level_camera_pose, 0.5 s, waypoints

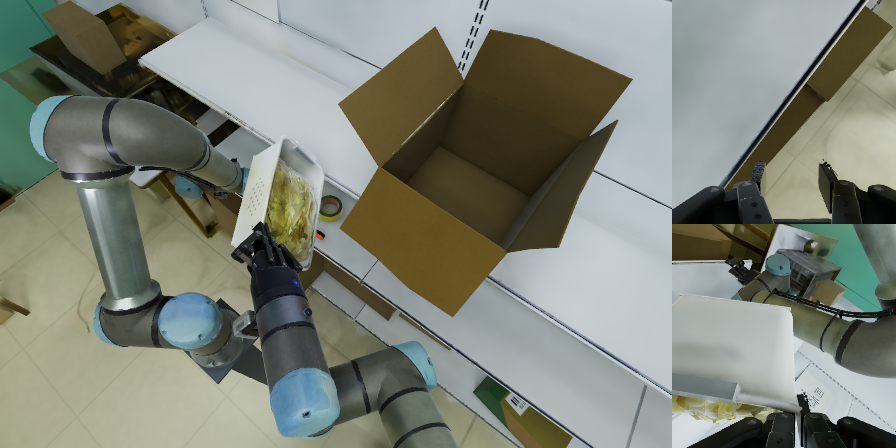R -132 525 284, -33 26 91, -66 -76 -2, 5. L -406 1049 740, 4 99 13, 1 13 -99, 47. Camera 1172, 0 87 49, 100 0 0
R467631321467526591434424498005 L398762435504599513501513401047

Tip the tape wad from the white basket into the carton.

R476582328447503585440428466000 L398762435504599513501513401046
